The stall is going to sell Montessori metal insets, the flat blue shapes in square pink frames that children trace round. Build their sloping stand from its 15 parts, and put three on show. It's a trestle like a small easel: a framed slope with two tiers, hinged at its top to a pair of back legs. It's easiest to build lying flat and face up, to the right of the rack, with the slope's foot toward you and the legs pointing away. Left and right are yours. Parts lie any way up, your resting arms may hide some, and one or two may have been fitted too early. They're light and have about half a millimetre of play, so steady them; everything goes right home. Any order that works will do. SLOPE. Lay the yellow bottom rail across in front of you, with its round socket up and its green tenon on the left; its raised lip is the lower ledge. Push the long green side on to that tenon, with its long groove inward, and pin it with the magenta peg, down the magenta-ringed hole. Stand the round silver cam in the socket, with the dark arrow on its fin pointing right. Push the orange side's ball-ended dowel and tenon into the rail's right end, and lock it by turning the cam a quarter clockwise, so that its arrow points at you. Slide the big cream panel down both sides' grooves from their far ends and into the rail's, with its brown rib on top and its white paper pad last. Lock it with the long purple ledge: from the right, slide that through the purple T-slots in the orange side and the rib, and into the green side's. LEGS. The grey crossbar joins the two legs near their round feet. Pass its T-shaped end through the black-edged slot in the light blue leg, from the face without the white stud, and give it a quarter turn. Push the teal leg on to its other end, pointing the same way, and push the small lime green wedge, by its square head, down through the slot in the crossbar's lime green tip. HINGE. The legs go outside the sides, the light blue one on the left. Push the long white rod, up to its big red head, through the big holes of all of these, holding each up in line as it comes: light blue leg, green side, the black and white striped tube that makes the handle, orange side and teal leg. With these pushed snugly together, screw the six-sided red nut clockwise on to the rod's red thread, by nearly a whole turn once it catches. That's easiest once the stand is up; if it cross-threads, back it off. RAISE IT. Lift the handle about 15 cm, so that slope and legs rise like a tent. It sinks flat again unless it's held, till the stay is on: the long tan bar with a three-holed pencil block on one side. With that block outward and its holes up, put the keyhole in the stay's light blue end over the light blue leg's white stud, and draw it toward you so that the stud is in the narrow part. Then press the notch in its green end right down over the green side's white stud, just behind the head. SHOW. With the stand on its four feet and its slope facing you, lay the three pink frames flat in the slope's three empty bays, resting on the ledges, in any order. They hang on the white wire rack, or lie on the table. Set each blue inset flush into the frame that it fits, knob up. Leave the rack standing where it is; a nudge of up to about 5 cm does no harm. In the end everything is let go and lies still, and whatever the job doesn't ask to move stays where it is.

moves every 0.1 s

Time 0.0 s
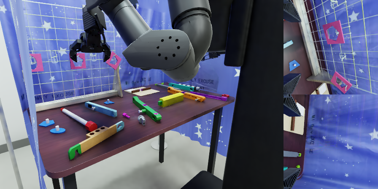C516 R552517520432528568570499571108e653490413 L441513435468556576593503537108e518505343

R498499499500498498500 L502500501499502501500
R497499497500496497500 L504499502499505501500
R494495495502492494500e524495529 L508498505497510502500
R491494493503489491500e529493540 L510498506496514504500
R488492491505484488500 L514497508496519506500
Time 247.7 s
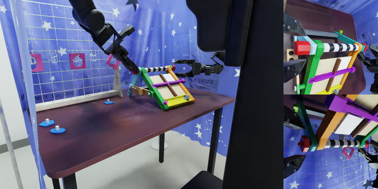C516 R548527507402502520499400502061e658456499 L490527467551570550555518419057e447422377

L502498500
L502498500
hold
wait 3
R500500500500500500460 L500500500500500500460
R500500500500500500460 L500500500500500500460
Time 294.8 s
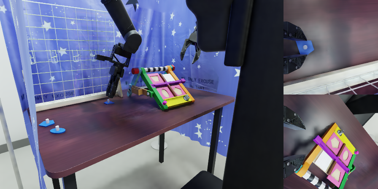C516 R564517491466590474406470517060e667433493 L455561461469594483453500588034e466434428

L497514497
L495517496e495518494
L497512496e495514494
L502505497
L502501501
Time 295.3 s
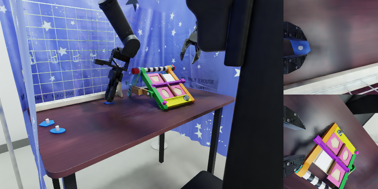C516 R564517491466590474406470517060e667433493 L453565460469594483453501588034e465439427

hold
hold
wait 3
L501500500500500500466
L501500500500500500466
L501500500500500500477
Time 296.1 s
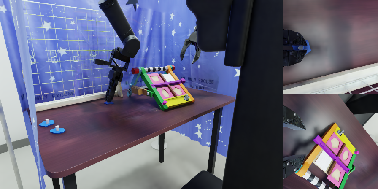C516 R564517491466590474406470517060e667433493 L453565460469594483453500588011e465439427

L501500500500500500490
L501500500500500500490
L500500500500500500490
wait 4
L500497500
L501493499
L502486496501499500490
L502480495
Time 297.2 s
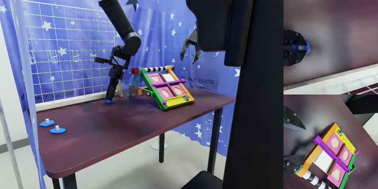C516 R564517491466590474406470517060e667433493 L454562458470594483453500588011e464437425

L506474490504496501490
L511471485506493502490e483488478
L522468480508488501490e480496472
L531467479512485501490
L542464482516479501490
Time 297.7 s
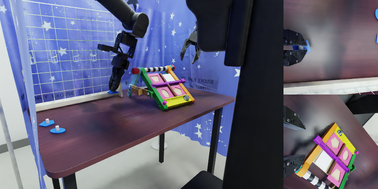C516 R564517491466590474406470517060e667433493 L463547449468594491437485576011e456433414

L552463485519474500490e489489479
L564457492525466500490e492471481
L570446495530457501490e491467477
L573444500531450501490e492479480
L573446503530448499490e496495491
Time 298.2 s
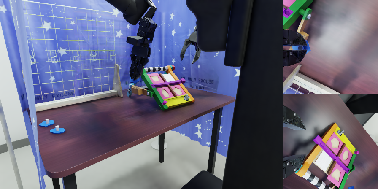C516 R564517491466590474406470517060e667433493 L492532452472595515410468530011e453430409

L567459508526454497490e503509508
L565470514523460494490
L557486517518470493490e518521535
L548500518514479493490e523518539
L528511515508490496490
